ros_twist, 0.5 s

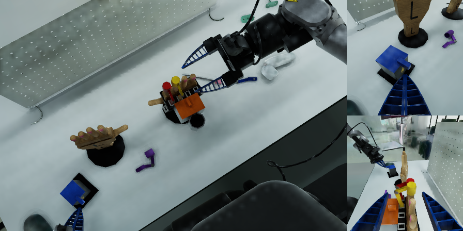R 382 -167 259, 8 96 -25, 100 -8 0, 66. L 256 285 77, 64 -51 -57, -62 -79 0, 0. Camera 189 9 1055, 17 -10 -98, -53 -85 0

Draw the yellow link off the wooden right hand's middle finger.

right_twist: {linear: {x: 0.005, y: 0.052, z: -0.044}, angular: {x: 0.00, y: 0.00, z: 0.00}}
right_gripper: {position: 0.067}
left_twist: {linear: {x: 0.000, y: 0.000, z: 0.000}, angular: {x: 0.00, y: 0.00, z: 0.00}}
left_gripper: {position: 0.000}
